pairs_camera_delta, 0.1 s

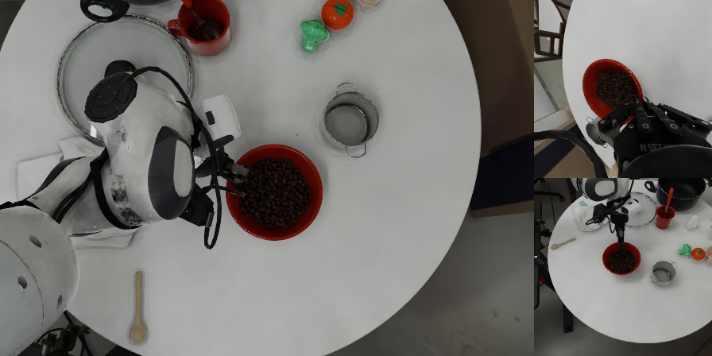R -53 -5 922, 37 27 89, -84 -30 45, 4. Camera 979, 1 -12 -99

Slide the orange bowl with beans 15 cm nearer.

position x=-25 y=+54 z=-19 rotation rx=+0.2 ry=-0.3 rz=+0.1 grip=-4
